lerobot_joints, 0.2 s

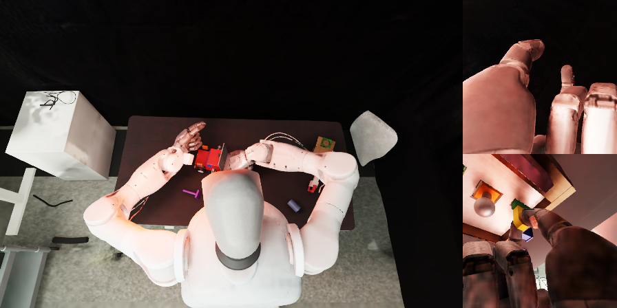R joints 90 -32 -22 91 -127 -3 26, 369 -22 84, -2 3 -100, -31 -95 -2, 6, tips -45 -86 191, -45 -99 193, -28 -77 96, -8 -81 90, 9 -89 81. L joints 67 -60 6 96 12 -3 9, 530 119 271, 29 -88 38, 62 -13 -77, 35, tips -54 71 196, -53 115 196, -29 79 95, -10 81 92, 9 88 82. Camera -14 21 1248, 38 -2 -92, -5 -100 0
{"right_j1.pos": 90.3, "right_j2.pos": -32.1, "right_j3.pos": -22.4, "right_j4.pos": 91.2, "right_j5.pos": -126.6, "right_j6.pos": -3.4, "right_j7.pos": 25.7, "right_grip.pos": 6, "right_thumb_x.pos": -45.2, "right_thumb_y.pos": -86.3, "right_thumb_z.pos": 191.0, "right_index_x.pos": -44.8, "right_index_y.pos": -99.4, "right_index_z.pos": 192.6, "right_middle_x.pos": -28.1, "right_middle_y.pos": -76.7, "right_middle_z.pos": 96.4, "right_ring_x.pos": -7.9, "right_ring_y.pos": -81.1, "right_ring_z.pos": 89.5, "right_little_x.pos": 9.4, "right_little_y.pos": -88.5, "right_little_z.pos": 80.7, "left_j1.pos": 67.0, "left_j2.pos": -60.1, "left_j3.pos": 6.3, "left_j4.pos": 96.1, "left_j5.pos": 12.4, "left_j6.pos": -2.9, "left_j7.pos": 8.7, "left_grip.pos": 36, "left_thumb_x.pos": -53.7, "left_thumb_y.pos": 71.1, "left_thumb_z.pos": 195.8, "left_index_x.pos": -52.6, "left_index_y.pos": 115.2, "left_index_z.pos": 196.2, "left_middle_x.pos": -28.7, "left_middle_y.pos": 78.6, "left_middle_z.pos": 95.2, "left_ring_x.pos": -9.7, "left_ring_y.pos": 80.9, "left_ring_z.pos": 91.7, "left_little_x.pos": 8.6, "left_little_y.pos": 87.6, "left_little_z.pos": 81.7}

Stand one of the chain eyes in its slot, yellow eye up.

{"right_j1.pos": 90.8, "right_j2.pos": -31.1, "right_j3.pos": -24.3, "right_j4.pos": 90.2, "right_j5.pos": -126.0, "right_j6.pos": -4.9, "right_j7.pos": 24.8, "right_grip.pos": 22, "right_thumb_x.pos": -45.6, "right_thumb_y.pos": -85.7, "right_thumb_z.pos": 191.4, "right_index_x.pos": -44.8, "right_index_y.pos": -99.4, "right_index_z.pos": 192.6, "right_middle_x.pos": -28.1, "right_middle_y.pos": -76.7, "right_middle_z.pos": 96.4, "right_ring_x.pos": -8.0, "right_ring_y.pos": -81.2, "right_ring_z.pos": 89.5, "right_little_x.pos": 9.4, "right_little_y.pos": -88.5, "right_little_z.pos": 80.7, "left_j1.pos": 67.0, "left_j2.pos": -60.1, "left_j3.pos": 6.3, "left_j4.pos": 96.1, "left_j5.pos": 12.4, "left_j6.pos": -2.9, "left_j7.pos": 8.7, "left_grip.pos": 38, "left_thumb_x.pos": -53.3, "left_thumb_y.pos": 72.0, "left_thumb_z.pos": 195.5, "left_index_x.pos": -52.3, "left_index_y.pos": 114.3, "left_index_z.pos": 196.0, "left_middle_x.pos": -28.7, "left_middle_y.pos": 78.6, "left_middle_z.pos": 95.2, "left_ring_x.pos": -9.8, "left_ring_y.pos": 80.9, "left_ring_z.pos": 91.7, "left_little_x.pos": 8.6, "left_little_y.pos": 87.6, "left_little_z.pos": 81.6}
